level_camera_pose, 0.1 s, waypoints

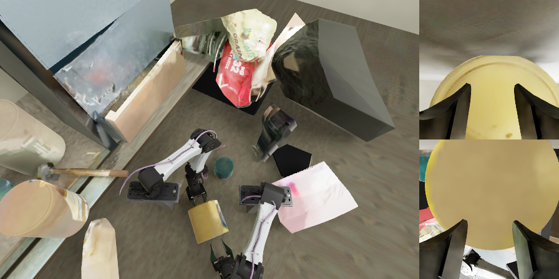R 25 1121 1, -31 54 78, -93 1 -37, 52. L -68 1190 208, 18 84 -52, 93 2 36, 49. Camera 1234, -1 89 46, 100 1 0
R506780250469554578407501463052 L483798302518584448593502536049

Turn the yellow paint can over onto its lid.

R506779249471555578407502464053 L484797302520583448593500536049
